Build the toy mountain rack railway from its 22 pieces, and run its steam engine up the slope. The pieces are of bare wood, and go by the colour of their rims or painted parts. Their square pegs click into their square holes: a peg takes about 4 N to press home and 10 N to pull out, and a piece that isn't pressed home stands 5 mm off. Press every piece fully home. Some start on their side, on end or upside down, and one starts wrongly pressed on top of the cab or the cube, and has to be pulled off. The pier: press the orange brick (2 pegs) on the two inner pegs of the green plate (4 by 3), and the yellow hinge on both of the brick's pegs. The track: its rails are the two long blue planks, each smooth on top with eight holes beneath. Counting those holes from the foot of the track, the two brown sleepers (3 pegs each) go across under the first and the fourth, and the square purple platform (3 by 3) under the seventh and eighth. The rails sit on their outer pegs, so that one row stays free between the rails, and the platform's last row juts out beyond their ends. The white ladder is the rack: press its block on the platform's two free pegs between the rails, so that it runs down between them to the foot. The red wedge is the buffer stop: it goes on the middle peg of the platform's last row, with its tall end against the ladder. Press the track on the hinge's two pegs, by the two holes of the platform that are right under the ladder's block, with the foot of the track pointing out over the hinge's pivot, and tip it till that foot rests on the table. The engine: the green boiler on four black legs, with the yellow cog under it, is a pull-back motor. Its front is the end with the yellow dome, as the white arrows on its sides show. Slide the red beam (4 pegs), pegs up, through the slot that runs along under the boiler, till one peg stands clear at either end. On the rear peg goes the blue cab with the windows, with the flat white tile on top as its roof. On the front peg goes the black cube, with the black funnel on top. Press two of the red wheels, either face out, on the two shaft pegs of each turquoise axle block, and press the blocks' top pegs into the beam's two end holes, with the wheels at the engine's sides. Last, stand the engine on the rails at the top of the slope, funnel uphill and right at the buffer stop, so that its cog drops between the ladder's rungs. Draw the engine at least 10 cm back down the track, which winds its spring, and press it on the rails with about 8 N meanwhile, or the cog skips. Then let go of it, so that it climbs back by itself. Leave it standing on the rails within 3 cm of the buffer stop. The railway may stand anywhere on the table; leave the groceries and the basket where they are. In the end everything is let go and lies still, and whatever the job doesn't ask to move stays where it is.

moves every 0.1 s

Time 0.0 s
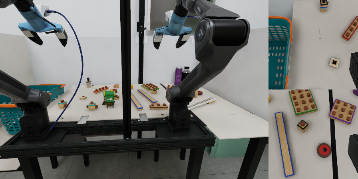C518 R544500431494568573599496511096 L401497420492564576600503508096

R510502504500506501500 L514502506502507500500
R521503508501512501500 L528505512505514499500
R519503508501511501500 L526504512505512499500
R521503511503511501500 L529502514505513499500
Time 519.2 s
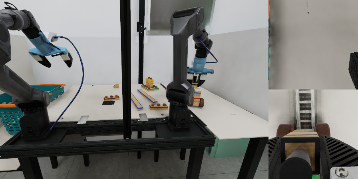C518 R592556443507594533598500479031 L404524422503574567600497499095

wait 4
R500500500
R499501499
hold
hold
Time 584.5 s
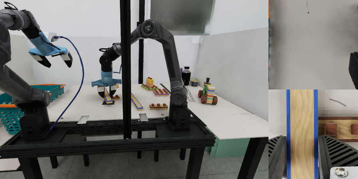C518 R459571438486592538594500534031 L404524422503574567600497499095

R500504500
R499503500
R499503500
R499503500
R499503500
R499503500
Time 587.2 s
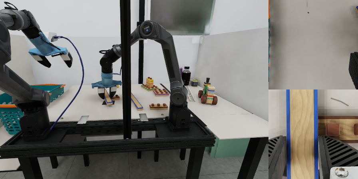C518 R459573438486592537594500535031 L404524422503574567600497499095

R510515497498502496490
R510515497497502496490
R511515497497501496490
R504505497499500498490
R497496498500499501490
R498497498
R499499498
R499498498
R499498498
R499499498
R499499498
R499499498
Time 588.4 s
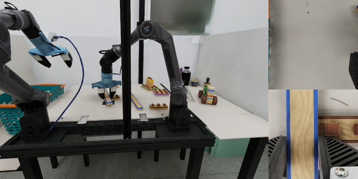C518 R459573438486591538594500534031 L404524422503574567600497499095

R499499498
hold
hold
hold
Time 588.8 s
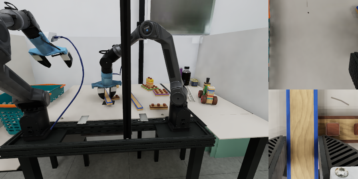C518 R459573438486592537594501534031 L404524422503574567600497499095

hold
hold
R511489503501501501490 L514505499499507499500
R523480505501502501490 L528510498497513498500
R523480504 L528511497497514498500
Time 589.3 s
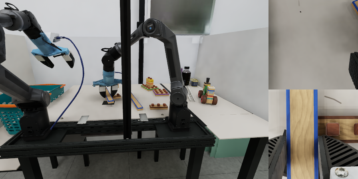C518 R461571437485591537594502534031 L407524422507575566600497494095

R530484506500504500490 L528512497495513499500
R538489505500505499490 L527513497495514499500
R546492505500506499490 L529514496494514499500
R534495504500504499490 L518511497496509500500
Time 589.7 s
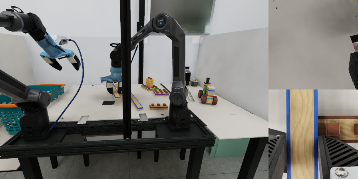C518 R472565439485591538595503530031 L416528421518577561597495478095

R533495503500504499490 L520510497500508498500
R535495502500505499490 L522510498504507496500
R542494502500506500490 L526511498507508495500
R531496502500504500490 L520506499506506495500
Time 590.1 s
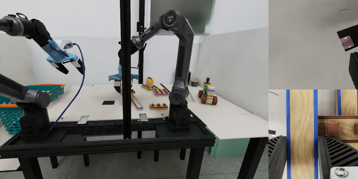C518 R483563439488591539597502525031 L424532420526577558594493468095

R532497501501504500490 L522504499507506494500
R535497499501505500490 L527506498508508493500
R542497498501506500490 L533508497509510492500
R530497500501504500490 L524505498507508494500
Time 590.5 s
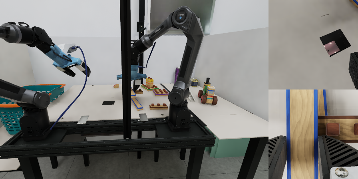C518 R497562438490591540598502519031 L433536419538570561590488458095

R530498499501505500490 L526505497505508494500
R534499496501505501490 L531507496505510494500
R542500494501507501490 L538510494504512492500
R530501496501505501490 L527507496503508494500
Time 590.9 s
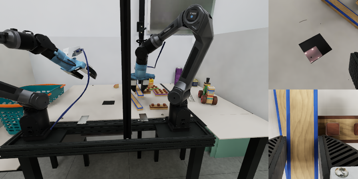C518 R507561436492591541599503514031 L442538417548564559584485448095

R529503495501505501490 L528507496502507495500
R532505493501505501490 L532510495501509496500
R538506490501506500490 L538514494500510495500
R528505493501505500490 L526511496500507497500
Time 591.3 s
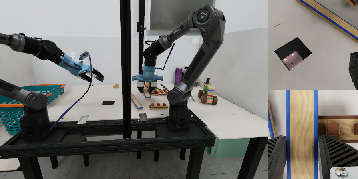C518 R519563433494591542600504507031 L454541415559561553576481438095

R519510496500503499490 L527510495500506497500
R515516499498502498490 L532510493500507498500
R515521500498502498490 L538513491500509498500
R510516501 L526510495500505498500
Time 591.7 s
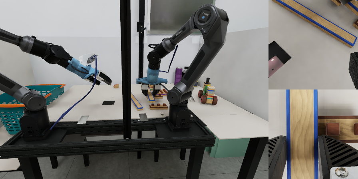C518 R524567432496591541600503503031 L465545412565560547569479431095

R505509501 L526510494501505499500
R502503502 L530512492501505500500
R501502503 L537514490502506500500
R502502503 L525509494502504499500
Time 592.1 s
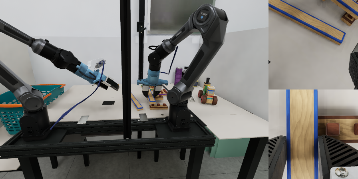C518 R525569432496591540600503503031 L475551409567561542564480426095

R502502503 L527506494503503498500
R501502502 L532506492504503498500
R501501500 L539508490506504498500
L527504494505503499500
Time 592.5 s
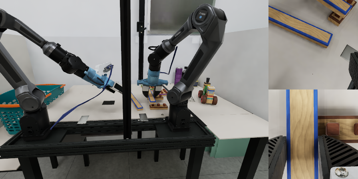C518 R525569432497591540600502503031 L485554405569560540560483422095

L527504494507501498500
L529505493508500498500
L531506492509500498500
L527504494509500498500
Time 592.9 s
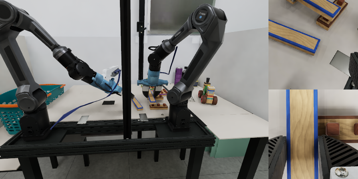C518 R525569432497591540600502503031 L494558402570556544559488420095

L517500497506500498500
L514499498506499498500
L513500497507499499500
L513500497507499499500
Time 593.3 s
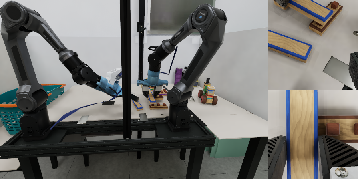C518 R525569432497591540600502503031 L499559401571553547559493420095

L511500498507499499500
L510499498506499498500
L509498498505499498500
L509498498505499498500
